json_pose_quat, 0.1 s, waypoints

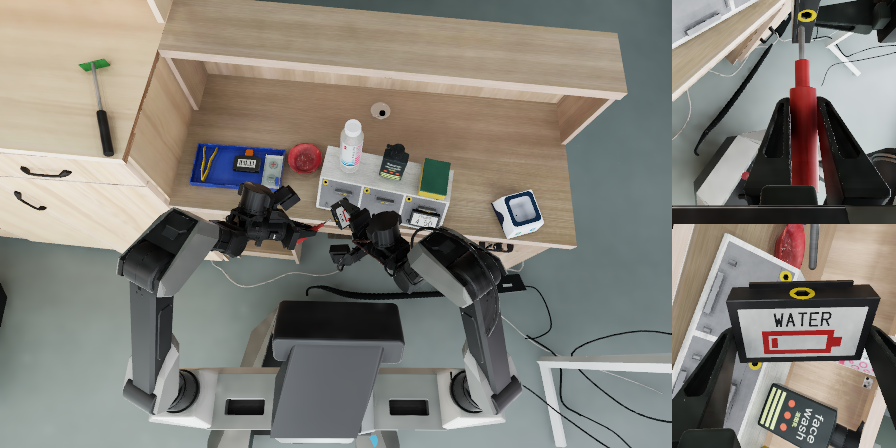R 383 -49 150, 70 52 -48, 39 28 88, 76. L 342 39 150, 17 -81 -56, -73 -48 48, 16. Camera 54 -10 1018, 33 -1 -94, 0 -100 1
{"right": {"position": [0.383, -0.049, 0.150], "rotation": [0.227, 0.391, 0.766, 0.458], "gripper": 0.076}, "left": {"position": [0.342, 0.039, 0.150], "rotation": [0.391, 0.822, -0.324, 0.258], "gripper": 0.016}}

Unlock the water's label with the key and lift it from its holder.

{"right": {"position": [0.386, -0.051, 0.152], "rotation": [0.228, 0.389, 0.765, 0.460], "gripper": 0.036}, "left": {"position": [0.341, 0.032, 0.153], "rotation": [0.394, 0.822, -0.322, 0.254], "gripper": 0.000}}
